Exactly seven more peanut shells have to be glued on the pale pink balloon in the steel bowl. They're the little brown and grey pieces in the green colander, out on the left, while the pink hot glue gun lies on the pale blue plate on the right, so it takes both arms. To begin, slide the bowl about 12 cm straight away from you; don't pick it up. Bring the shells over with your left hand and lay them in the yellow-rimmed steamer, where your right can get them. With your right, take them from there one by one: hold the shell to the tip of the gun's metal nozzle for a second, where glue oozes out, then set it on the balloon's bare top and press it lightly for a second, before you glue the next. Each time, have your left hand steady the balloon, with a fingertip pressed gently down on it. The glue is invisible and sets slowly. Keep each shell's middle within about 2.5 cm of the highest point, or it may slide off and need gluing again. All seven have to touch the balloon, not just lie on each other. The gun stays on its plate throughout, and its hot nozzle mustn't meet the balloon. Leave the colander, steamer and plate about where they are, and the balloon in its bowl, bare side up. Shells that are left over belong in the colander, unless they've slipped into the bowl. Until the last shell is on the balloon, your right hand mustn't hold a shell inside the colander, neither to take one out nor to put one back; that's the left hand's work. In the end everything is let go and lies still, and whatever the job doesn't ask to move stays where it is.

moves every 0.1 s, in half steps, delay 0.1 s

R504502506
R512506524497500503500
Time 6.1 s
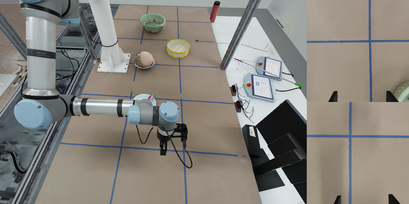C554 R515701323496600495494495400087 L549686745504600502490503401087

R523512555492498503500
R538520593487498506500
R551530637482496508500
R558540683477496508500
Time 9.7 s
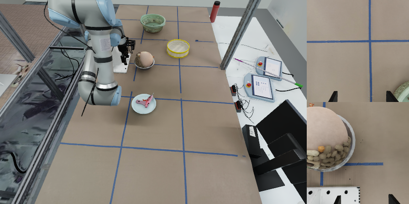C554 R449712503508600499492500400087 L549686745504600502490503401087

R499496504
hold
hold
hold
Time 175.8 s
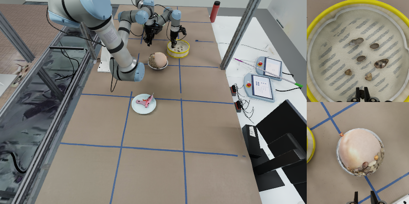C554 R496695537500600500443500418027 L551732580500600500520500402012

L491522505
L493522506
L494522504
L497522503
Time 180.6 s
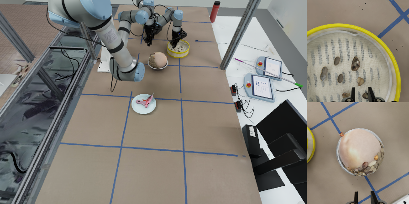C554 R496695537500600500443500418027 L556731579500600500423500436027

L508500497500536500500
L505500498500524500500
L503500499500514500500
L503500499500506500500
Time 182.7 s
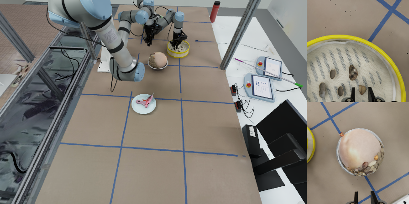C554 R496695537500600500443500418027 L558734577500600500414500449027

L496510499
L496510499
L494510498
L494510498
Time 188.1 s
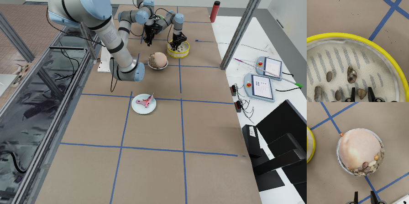C554 R496695537500600500443500418027 L557737577500600500414500449020

L500498500500500500486
L500498500500500500486
L500498500500500500486
L500498500
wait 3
L499494502
L499488502
L499476502
L501464503
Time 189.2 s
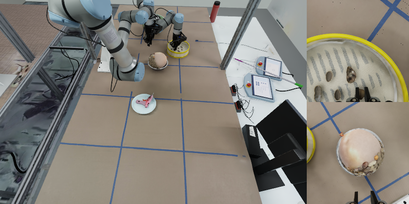C554 R496695537500600500443500418027 L557737577500600500414500449013

L503468503
L503476503
L503486503
L501492503
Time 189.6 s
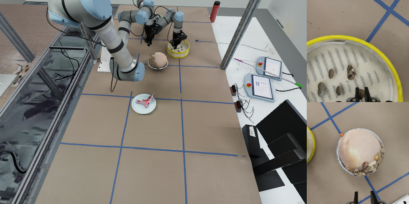C554 R496695537500600500443500418027 L557733577500600500414500449013

L501496503
L502500501
hold
hold
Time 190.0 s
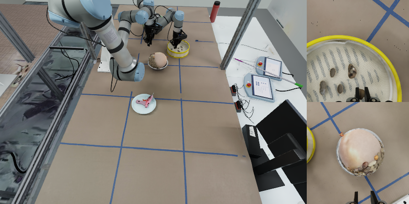C554 R496695537500600500443500418027 L557732577500600500414500449013

hold
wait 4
L499500497500504500490
L497500497500510500490
L497500497500522500490
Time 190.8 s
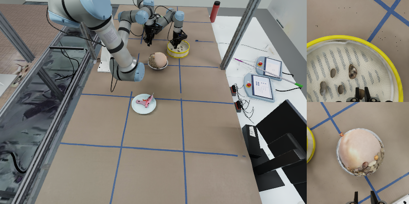C554 R496695537500600500443500418027 L557732577500600500414500449013

L495500496500534500490
L491500494500546500490
L490500494500558500490
L488500493499570502490
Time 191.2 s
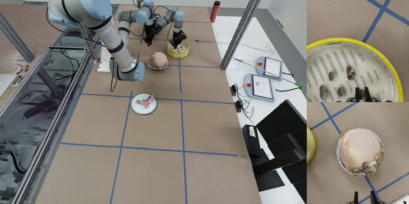C554 R496695537500600500443500418027 L557732577500600500407500462013

L488502493499578502490
L488502493499586502490
L487502490500590500490
L487502490500592500490
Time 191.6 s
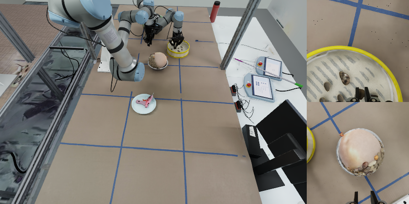C554 R496695537500600500443500418027 L556733576500600500400500495013

L487502490500590500490
L487502490500588500490
L487500490500582500490
L488500491500576500490
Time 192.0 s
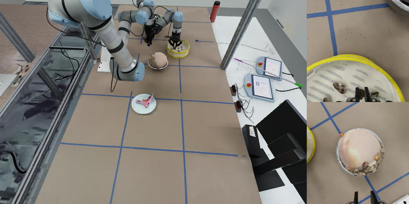C554 R496695537500600500443500418027 L555733575500600500404500527013

L490500494500566500490
L491500494500554500490
L493500495500540500490
L494500498500526500490
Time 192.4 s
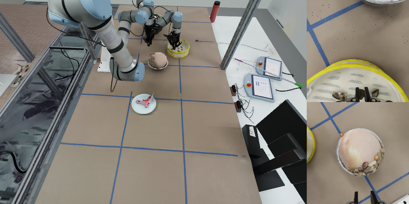C554 R496695537500600500443500418027 L554733574500600500415500553013

L494500498500514500490
L496500499500508500490
hold
hold
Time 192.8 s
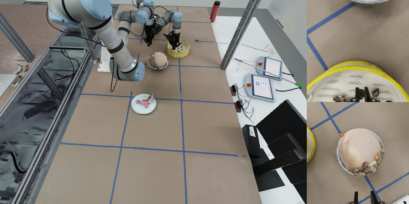C554 R496695537500600500443500418027 L554733574500600500420500560013

hold
hold
L497508501
L499514502
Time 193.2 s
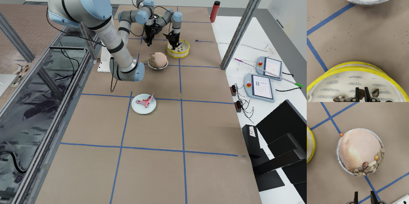C554 R496695537500600500443500418027 L553733574500600500421500561013

L499520502
L501518503
L501520503
L501520503
L501518503
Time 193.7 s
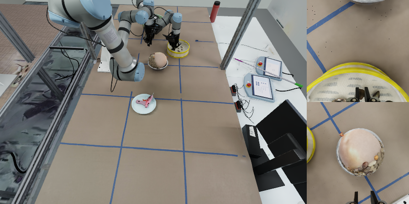C554 R496695537500600500443500418027 L553735574500600500421500561013

L501514503500498500514
L501510503500498500510
L501506503500498500510
L501504503502498501510
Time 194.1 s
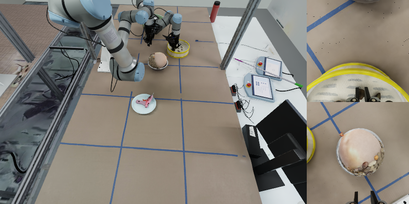C554 R496695537500600500443500418027 L553736574500600500421500561018

L501504503502500501505
hold
hold
hold
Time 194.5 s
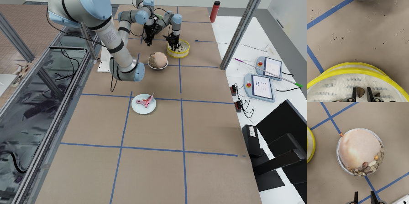C554 R496695537500600500443500418027 L553737575500600501420500560023

hold
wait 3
L500478500498500499508
L500460500498500499508
L501460498498500499508
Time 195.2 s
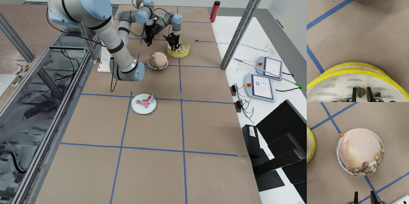C554 R496695537500600500443500418027 L553736574500600500421500561023

L503466503500498500508
L503478503
L502488505
L503494503
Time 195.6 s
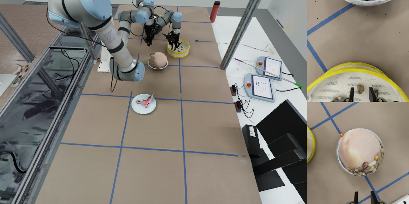C554 R496695537500600500443500418027 L553732574500600500420500561031

L503496503
L504496501
hold
hold
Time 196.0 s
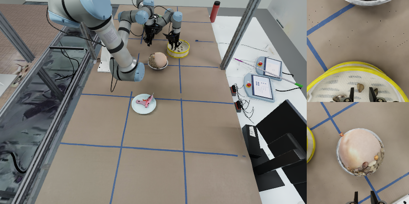C554 R496695537500600500443500418027 L553732574500600500420500560031

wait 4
L502502501500492500500
L504502500500480500500
L511502500500468500500
L515502500500454500500
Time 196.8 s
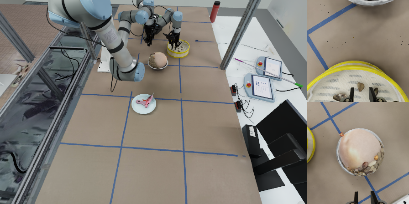C554 R496695537500600500443500418027 L554732574500600500417500556031

L520500499500442500500
L523500501500430500500
L525500501500422500500
L528500500500414500500
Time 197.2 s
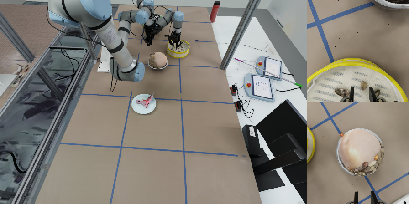C554 R496695537500600500443500418027 L556732574500600500407500538031

L530498501500410500500
L530498501500408500500
L532498502500410500500
L530498501500412500500
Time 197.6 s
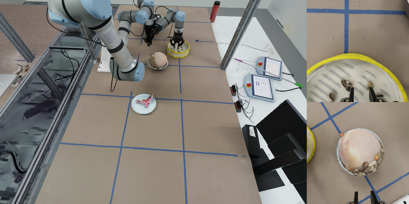C554 R496695537500600500443500418027 L559732574500600500400500497031

L528498500500418500500
L525498501500424500500
L522500500500434500500
L519500501500446500500
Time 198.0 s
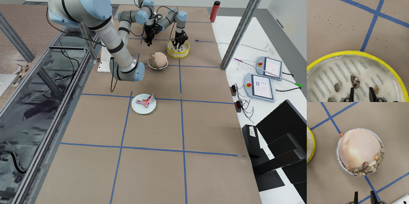C554 R496695537500600500443500418027 L562731574500600500405500468031

L514500501500460500500
L508500501500474500500
L506500500500486500500
L503500499500492500500
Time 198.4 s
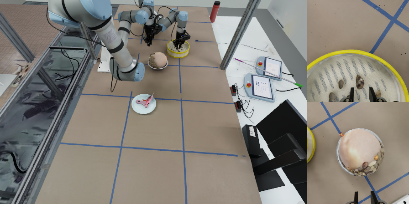C554 R496695537500600500443500418027 L564731574500600500413500451031

hold
hold
hold
hold
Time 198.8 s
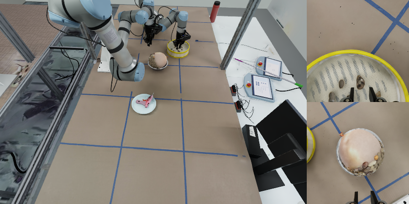C554 R496695537500600500443500418027 L564731574500600500414500448031

hold
L503504499
L503508497
L503508497
L504510495
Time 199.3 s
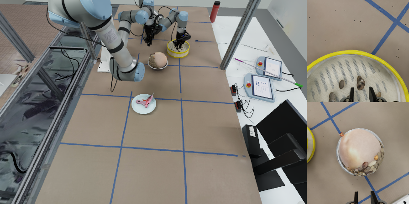C554 R496695537500600500443500418027 L565732574500600500414500448031

L505510493
L503510493
L502512494
L500512496
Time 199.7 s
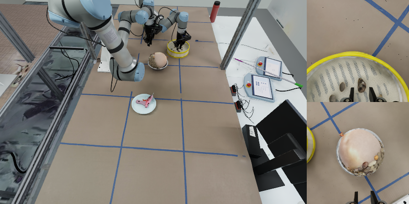C554 R496695537500600500443500418027 L565733574500600500414500448031

L497514497
L497514497
L495514496
L494512498
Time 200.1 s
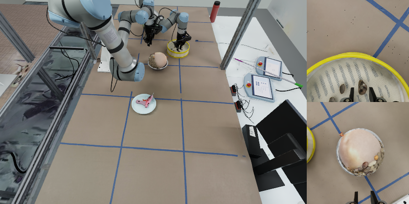C554 R496695537500600500443500418027 L566734573500600500414500448031

L494512498
L496510499
L496510499
L496512499
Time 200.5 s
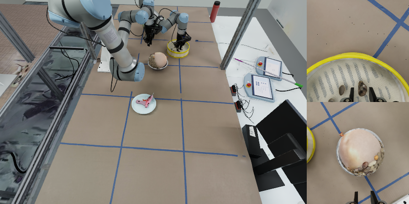C554 R496695537500600500443500418027 L566735573500600500414500448031

L496512499
L494510498
L494510498
L494510498
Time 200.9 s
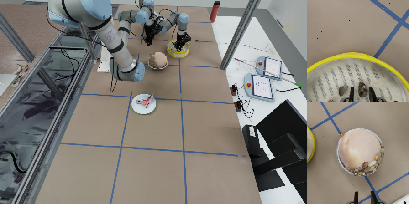C554 R496695537500600500443500418027 L566736573500600500414500448031

L494508498
L496508499
L496508499
L496508499
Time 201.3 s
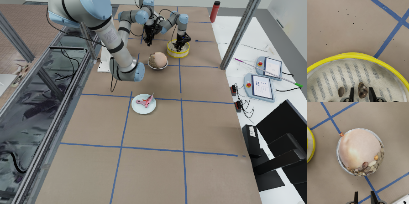C554 R496695537500600500443500418027 L566736573500600500414500448031

L496506499
L494506498
L495504496
L495504496
L496504499
L496502499
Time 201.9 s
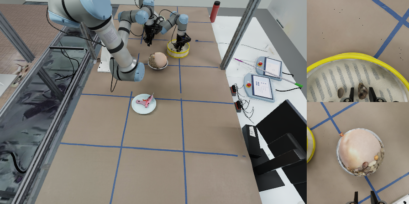C554 R496695537500600500443500418027 L566737573500600500414500448031

hold
hold
L500500500500500500468
L502498501500500500468
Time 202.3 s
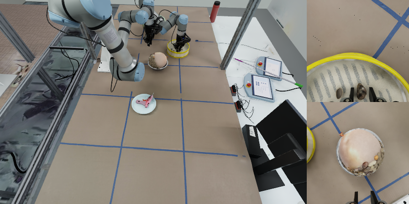C554 R496695537500600500443500418027 L565737573500600500414500449031

L502498501500500500468
hold
L502498501500500500482
L502500501500500500485
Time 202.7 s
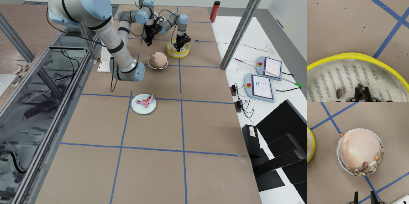C554 R496695537500600500443500418027 L565737573500600500414500449015

L500500500500500500485
L502500501500500500485
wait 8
L498494499
L498488499
L498474499
L498462499
L499468502
L499476504
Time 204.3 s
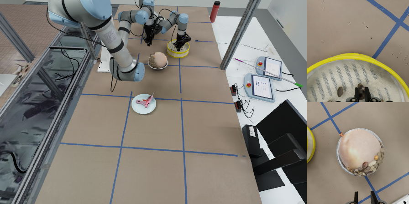C554 R496695537500600500443500418027 L565735573500600500414500449015

L499488504
L499494504
hold
hold
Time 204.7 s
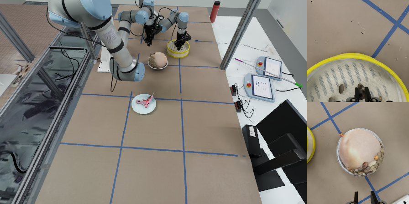C554 R496695537500600500443500418027 L565733573500600500414500449015

hold
L497500501500504500490
L496500499500514500490
L495500496500528500490
L494502493500544500490
L490502492500560500490
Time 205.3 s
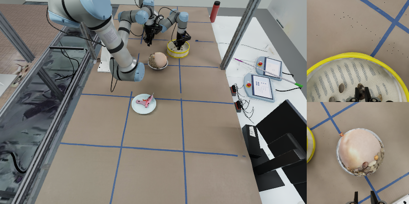C554 R496695537500600500443500418027 L565732573500600500411500455015

L487504488500572500490
L484504485500584500490
L483504484500588500490
L483504484500590500490
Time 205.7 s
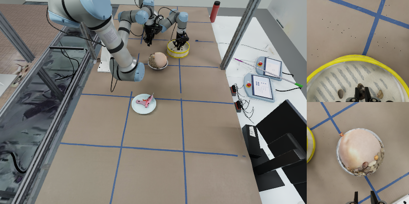C554 R496695537500600500443500418027 L564732572500600500401500484015

L483504484500588500490
L484504487500580500490
L486504488500568500490
L488504491500552500490
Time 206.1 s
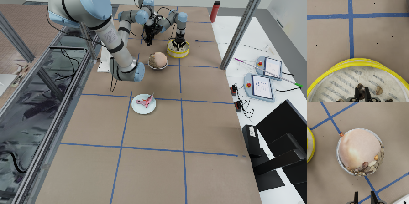C554 R496695537500600500443500418027 L563732571500600500401500516015

L492504493500534500490
L493504495500520500490
L495502496500510500490
L495502496
